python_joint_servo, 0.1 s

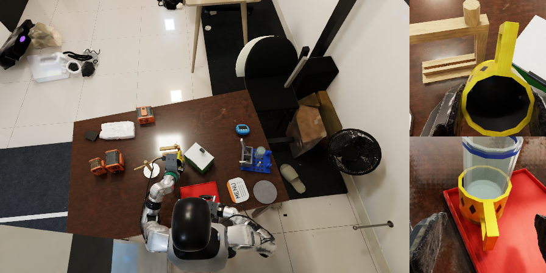R joints 0 -39 41 -17 11 -6 26, 154 6 39, 30 90 -31, 95 -31 0, 78. L joints -33 28 -5 -24 -59 67 35, 358 104 107, 82 -20 -53, -23 -97 0, 53. Camera -32 -31 1135, 46 0 -89, -3 -100 -1
right.servo_j([-0.007, -0.686, 0.719, -0.291, 0.191, -0.099, 0.454])
right.gripper.move(0.078)
left.servo_j([-0.581, 0.487, -0.088, -0.416, -1.034, 1.175, 0.619])
left.gripper.move(0.053)

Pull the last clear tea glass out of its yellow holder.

right.servo_j([0.000, -0.679, 0.728, -0.298, 0.186, -0.097, 0.450])
left.servo_j([-0.493, 0.388, -0.107, -0.449, -0.909, 1.023, 0.736])
left.gripper.move(0.042)
